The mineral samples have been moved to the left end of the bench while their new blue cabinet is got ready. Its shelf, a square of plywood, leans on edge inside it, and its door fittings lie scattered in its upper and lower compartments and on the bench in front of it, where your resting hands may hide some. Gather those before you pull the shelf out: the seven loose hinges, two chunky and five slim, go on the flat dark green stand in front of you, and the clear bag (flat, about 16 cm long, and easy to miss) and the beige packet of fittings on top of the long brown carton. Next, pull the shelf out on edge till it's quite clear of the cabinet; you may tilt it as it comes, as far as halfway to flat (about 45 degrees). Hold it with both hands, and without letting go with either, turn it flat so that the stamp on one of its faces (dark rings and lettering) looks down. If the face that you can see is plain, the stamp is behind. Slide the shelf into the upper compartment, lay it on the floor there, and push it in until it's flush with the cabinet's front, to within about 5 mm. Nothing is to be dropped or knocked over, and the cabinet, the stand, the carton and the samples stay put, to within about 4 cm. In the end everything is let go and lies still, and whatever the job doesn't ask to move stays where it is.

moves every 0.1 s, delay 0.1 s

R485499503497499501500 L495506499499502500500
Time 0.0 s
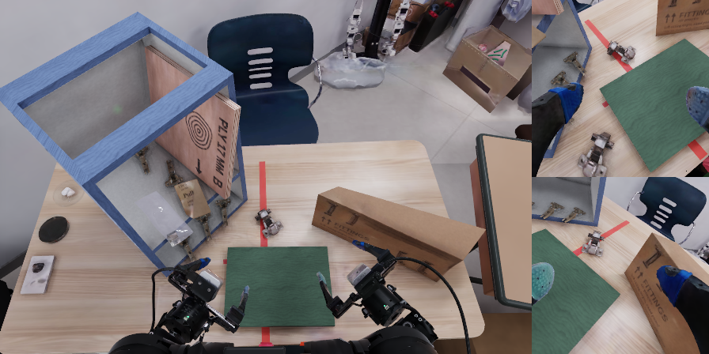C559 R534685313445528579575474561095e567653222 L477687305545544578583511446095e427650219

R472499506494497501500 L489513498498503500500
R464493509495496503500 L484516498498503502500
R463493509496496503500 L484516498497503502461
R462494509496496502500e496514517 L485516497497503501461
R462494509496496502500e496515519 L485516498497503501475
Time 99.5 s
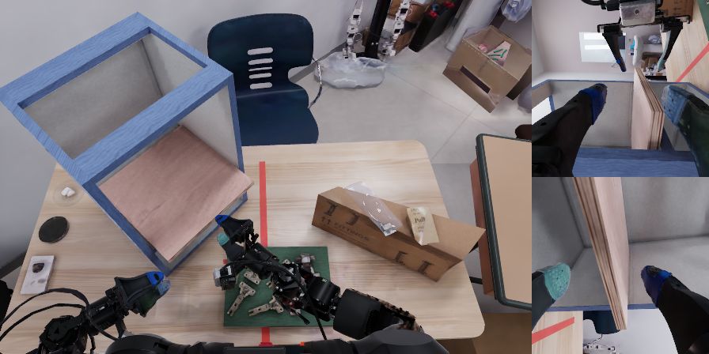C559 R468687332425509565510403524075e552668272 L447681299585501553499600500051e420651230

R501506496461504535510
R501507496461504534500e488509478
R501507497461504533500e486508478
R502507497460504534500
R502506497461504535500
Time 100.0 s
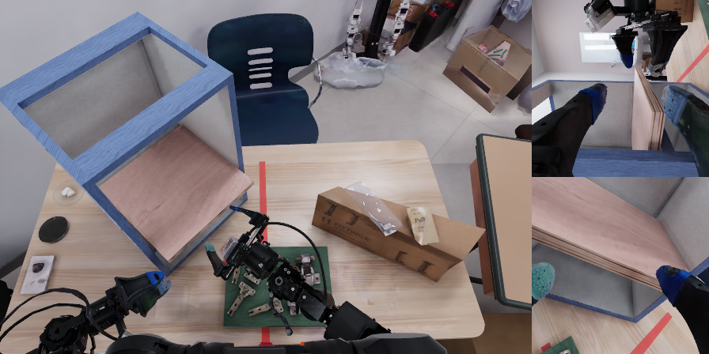C559 R468687332425508565559464572094e547671264 L448680299585501553499600501051e421651230

R501506496477502520500
R500507496493500505500
R501508496
R501508495
R500507495
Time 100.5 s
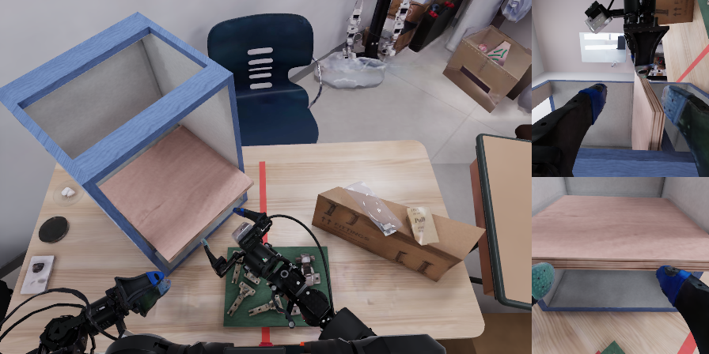C559 R468686333425507565565499576094e545672260 L448680299585501553499600501051e421651229

R500507496
R501505497
R501503498
R500502499
hold
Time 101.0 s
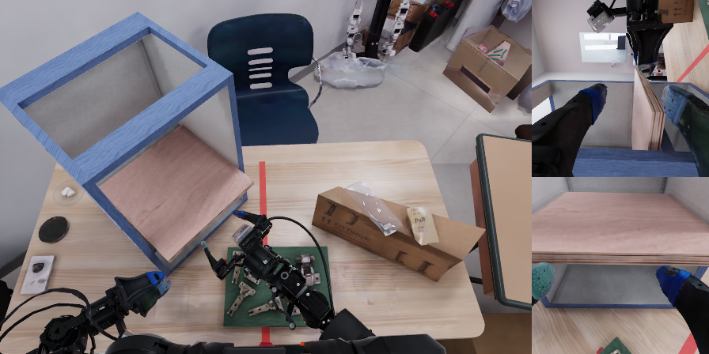C559 R468688332424508565565500576094e544672260 L448680299585501553499600501051e421651229

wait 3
R494501505
R488502510499500499500
R483499516
R481497518
R480498517
R479497517
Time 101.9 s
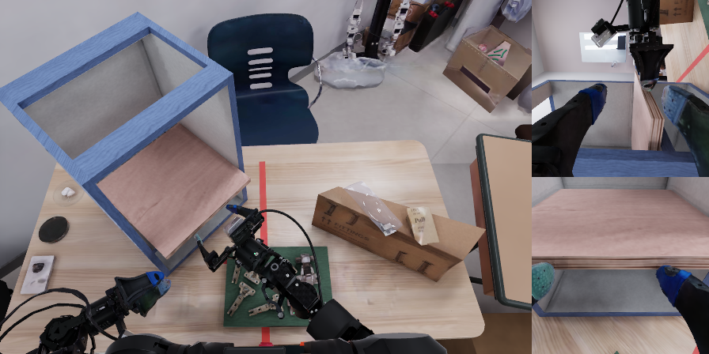C559 R463689337425510565565501576094e539672265 L448680299585501553499600501051e421651229

R483496514e490493522
R488496511e496494519
R491497508
R492497508
R493496505
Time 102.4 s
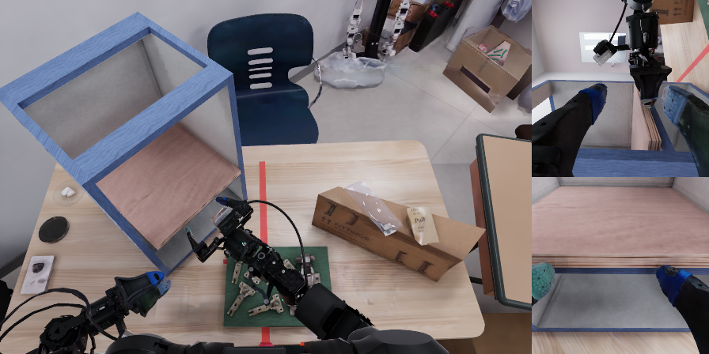C559 R457690342424511565565500576094e534670272 L448680299585501553499600501051e421651229

R496495503
R497495501
R497495501
R505491494
R511487488
R513489488e523503494
